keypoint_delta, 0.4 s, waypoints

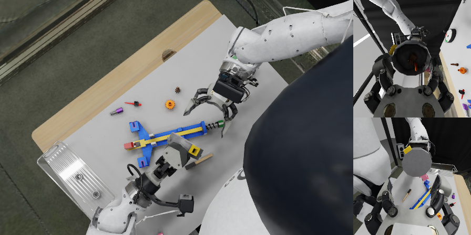R 66 824 130, -51 6 -86, -86 1 51, 105. L 18 821 75, 70 -13 70, 6 99 12, 96. Camera 1082, 0 98 18, 100 0 0

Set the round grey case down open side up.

R547507514490525504503537508 L497502486497491483509571514
